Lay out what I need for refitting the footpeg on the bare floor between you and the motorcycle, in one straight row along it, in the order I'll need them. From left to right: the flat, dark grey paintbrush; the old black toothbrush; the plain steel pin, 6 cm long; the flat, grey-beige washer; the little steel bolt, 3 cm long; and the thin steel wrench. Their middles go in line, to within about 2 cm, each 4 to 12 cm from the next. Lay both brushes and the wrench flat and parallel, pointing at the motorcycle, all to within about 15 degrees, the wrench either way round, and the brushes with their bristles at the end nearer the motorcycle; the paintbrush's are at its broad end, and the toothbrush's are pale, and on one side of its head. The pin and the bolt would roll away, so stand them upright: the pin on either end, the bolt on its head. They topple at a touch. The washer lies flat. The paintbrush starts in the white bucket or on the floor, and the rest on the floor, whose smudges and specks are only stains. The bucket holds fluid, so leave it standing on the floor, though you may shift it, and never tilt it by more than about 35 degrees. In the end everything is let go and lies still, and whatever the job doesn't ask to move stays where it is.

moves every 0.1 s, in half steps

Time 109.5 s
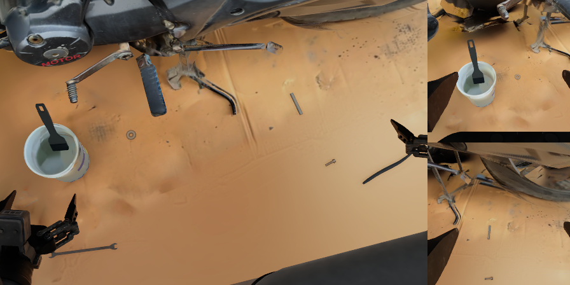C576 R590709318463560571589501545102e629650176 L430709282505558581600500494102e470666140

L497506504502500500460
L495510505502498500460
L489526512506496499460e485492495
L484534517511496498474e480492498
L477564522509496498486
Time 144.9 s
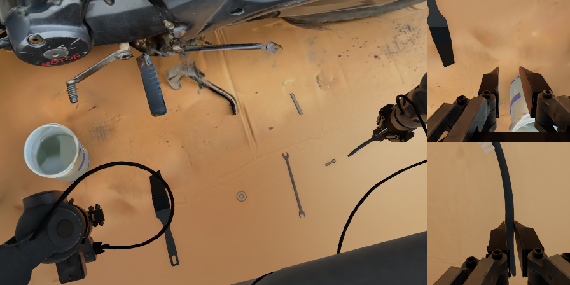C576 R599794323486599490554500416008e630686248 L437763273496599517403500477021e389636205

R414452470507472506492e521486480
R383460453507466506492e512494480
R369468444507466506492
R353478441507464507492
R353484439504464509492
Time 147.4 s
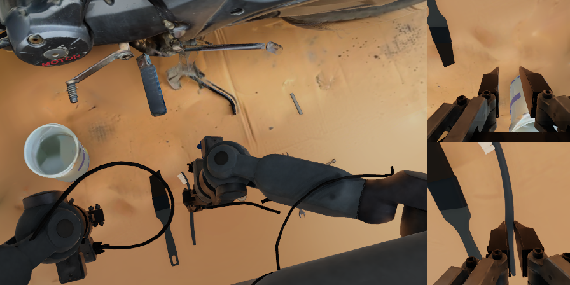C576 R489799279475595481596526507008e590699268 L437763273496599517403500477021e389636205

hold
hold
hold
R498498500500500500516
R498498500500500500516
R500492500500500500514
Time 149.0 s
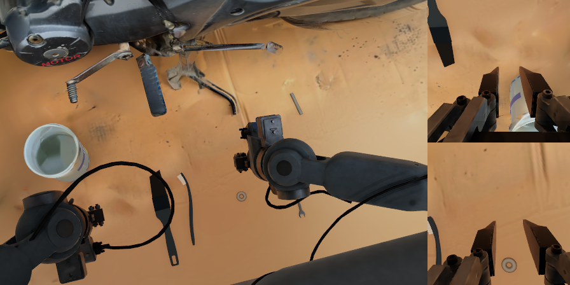C576 R521784311479594526597516520029e621685271 L437763273496599517403500477021e389636205

R612506589541496498500
R613508595543494499500
R616514593543492499500
R611522584543492499500e544474464
R601526576543492499500e528490461
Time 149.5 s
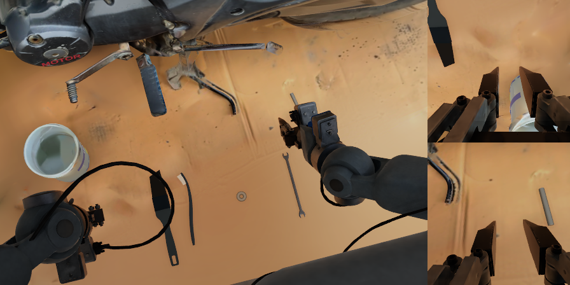C576 R546785335474576560595506532029e635677265 L437763273496599517403500477021e389636205

R577530553538494502500
R563528542536494501500
R539528520525494499500
R523528507515496499500
R509514504506498499500
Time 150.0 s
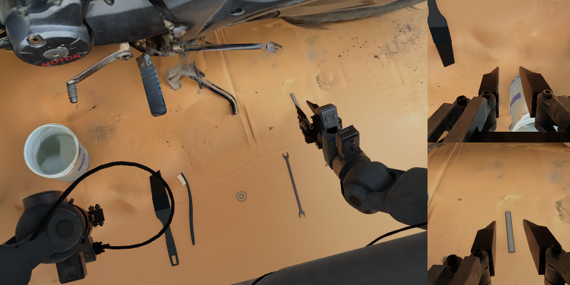C576 R556789344470558575593500537029e634679260 L437763273496599517403500477021e389636205

R507510497
R503504496
R503502496
R503502496
R502502498
R500502498
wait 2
R500508500
R500514500
R497526504
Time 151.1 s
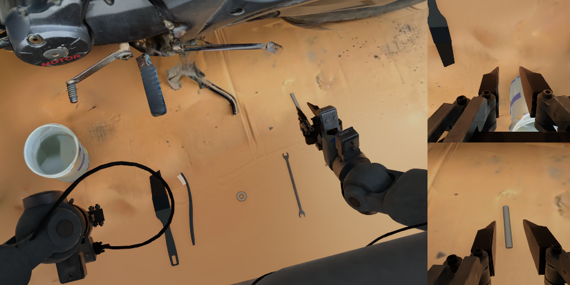C576 R556792343470559575593499538029e633680260 L437763273496599517403500477021e389636205

R496536507
R496538507
R500532510
R500524510
R500516510
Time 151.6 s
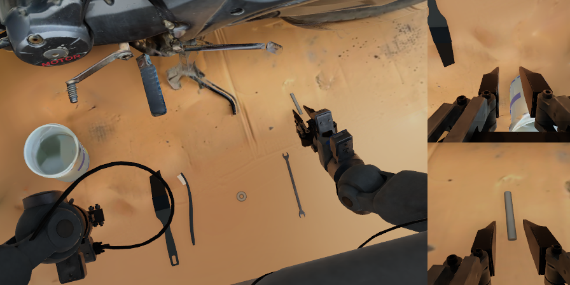C576 R555800344470559575593499538029e628685260 L437763273496599517403500477021e389636205

R500508508
R499504506
R499502504500500502471
R499502504500500502471
R503502505500500500480
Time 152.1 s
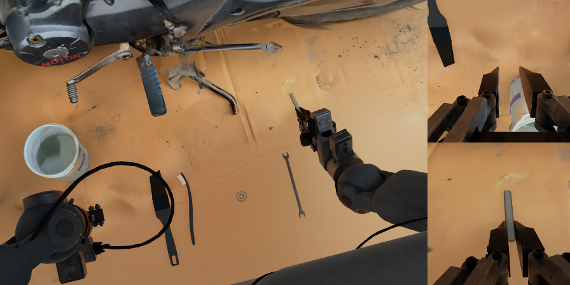C576 R555801345469559575592500538009e627686261 L437763273496599517403500477021e389636205

R501502504500500498492
R502500502500500498492
R502500502500500500492
hold
hold
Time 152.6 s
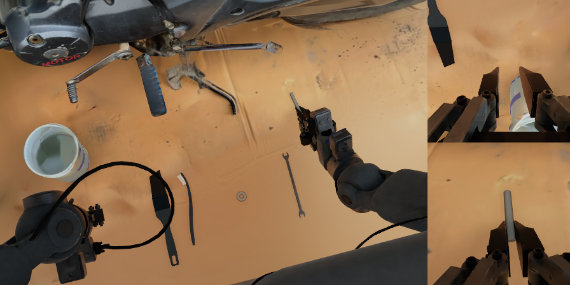C576 R555801345469559575592500538009e627685261 L437763273496599517403500477021e389636205

hold
hold
R500494500
R500486498
R493468493495504497492
R483454484487506495492
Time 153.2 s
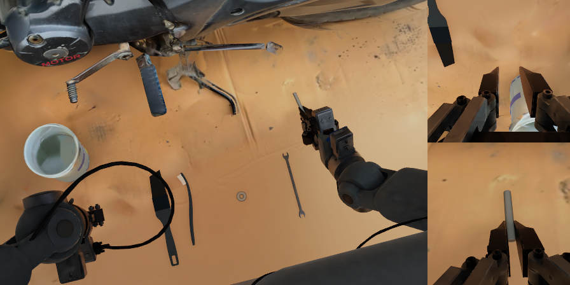C576 R556798344473563573593498536009e628684261 L437763273496599517403500477021e389636205

R449436459469514494492
R429428440453522488492
R388424418444522493492
R377434405440526494492e428558493
R376450399436526495492e394576488
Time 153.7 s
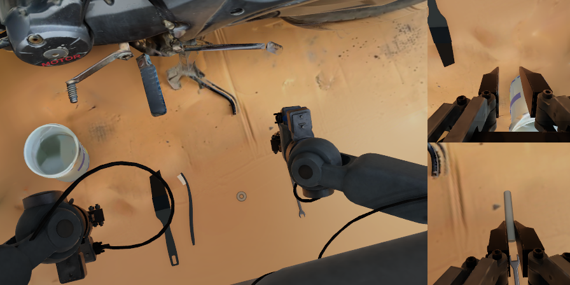C576 R539787322496593537599498516009e622687263 L437763273496599517403500477021e389636205

R382464398435530497492
R396476403435530499492
R396486403434530501492
R410498410434530503492e401516537
R417508416434532505492e426496560
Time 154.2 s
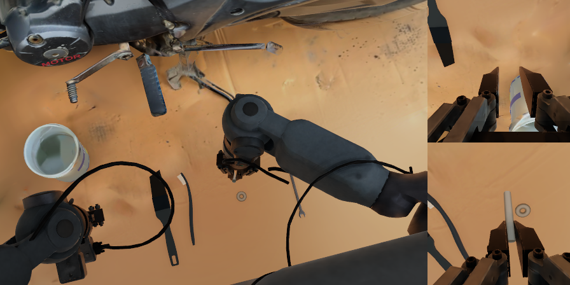C576 R512783294496597475599502490009e594698266 L437763273496599517403500477021e389636205

R448520444440530504492
R462526457443526507492
R479532471460520506492e469490530
R489532483477514503492e485486534
R499528494492504500492
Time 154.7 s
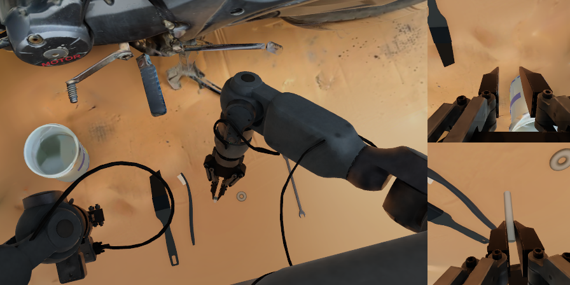C576 R503789284484581444596501473009e584696275 L437763273496599517403500477021e389636205

R501522496
R496512499e501488525
R496506501e505482534
R507506507
R505504503
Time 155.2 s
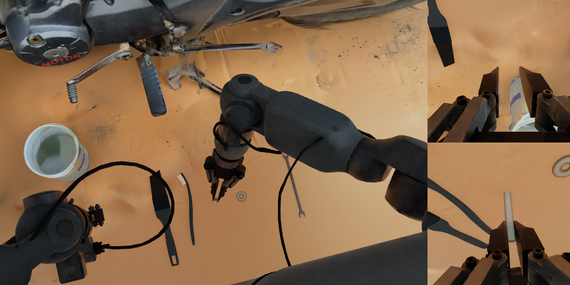C576 R503791284484581444596500473009e584694279 L437763273496599517403500477021e389636205

hold
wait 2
R500500500500500500522
R500500500500500500522
R500500500500500500519
R500500500500500500506e506486522
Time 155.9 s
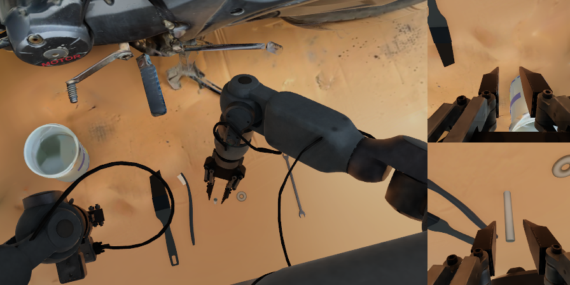C576 R503791284483581443596501473029e585694280 L437763273496599517403500477021e389636205

R501494504e509484526
R508490512
R505472517
R505458526
R532454541506506499500
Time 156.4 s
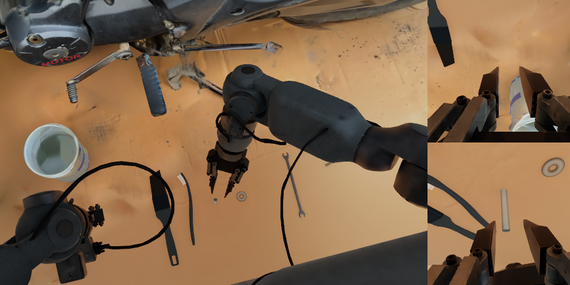C576 R506786288484582444596500472030e590690283 L437763273496599517403500477021e389636205

R559454549513510497500
R599476543531518490500
R616494532546524485500
R626504514553528478500
R618502510556532475500
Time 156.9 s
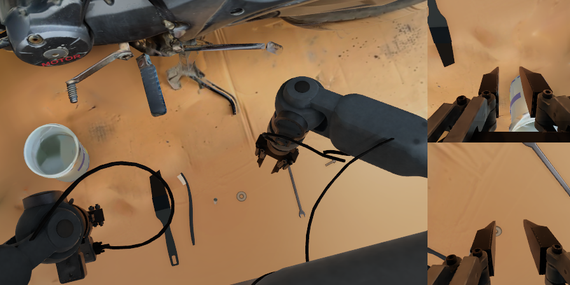C576 R536784303492598482587498451030e617685276 L437763273496599517403500477021e389636205

R616506503553532470500
R620512502550532465500
R610518502547532461500
R606524500544534456500
R575528495540532457500
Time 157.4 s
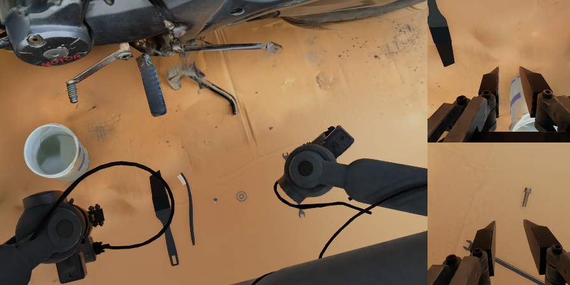C576 R566786308530592527567500426030e624685264 L437763273496599517403500477021e389636205

R557532493533530458500e409594365
R528530492521520468500e371612265
R543534472510524473500e384578300
R546536456497518483500e439530402
R519520477497506495500
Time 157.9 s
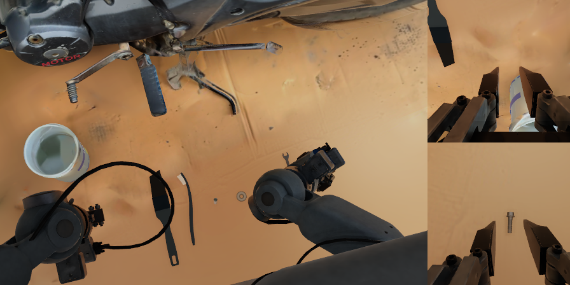C576 R572791308552578534556499417030e604701236 L437763273496599517403500477021e389636205

R498504498
R495502497
R495502497
R495502497
R494502499
R496502499
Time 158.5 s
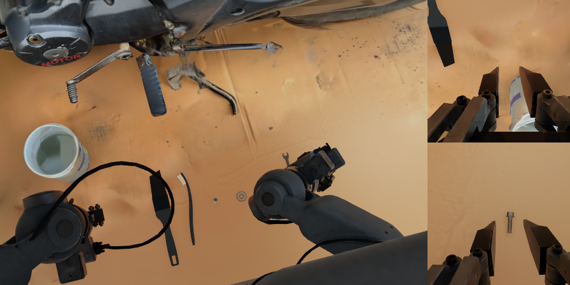C576 R572791308552578534556499417030e604701235 L437763273496599517403500477021e389636205

hold
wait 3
R502506500
R502512500
R506524501e476506468
R508534502e469508463
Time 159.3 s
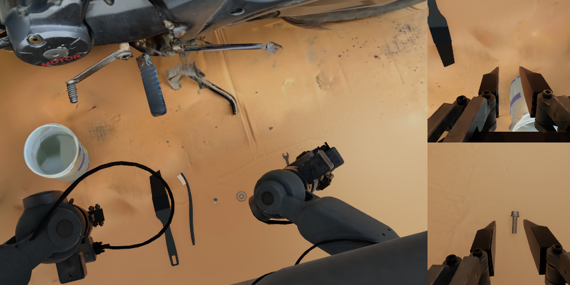C576 R572794309551578536557501418030e602701234 L437763273496599517403500477021e389636205

R512538492496500499500
R515534497
R508524502
R504516503e482504486
R502510502e485502483
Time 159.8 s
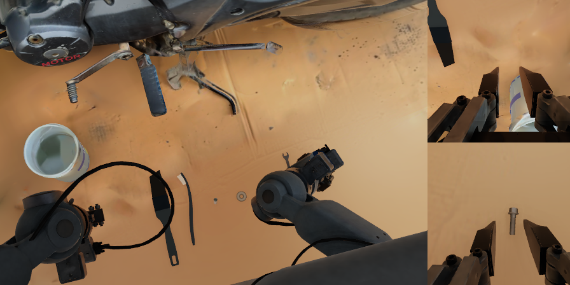C576 R573800309551579535557499418030e598702231 L437763273496599517403500477021e389636205

R503508495
R505506495500500500470
R503504496500500500470
R503504495498500500480
R503502496498500500495
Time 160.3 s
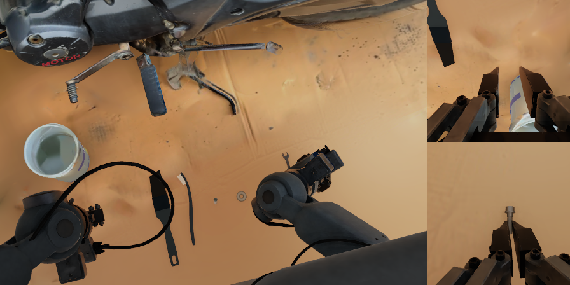C576 R573801309551579535557500418005e597702230 L437763273496599517403500477021e389636205

R502502498498502500495
R502502498500502500495
hold
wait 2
R500494498
R500486498
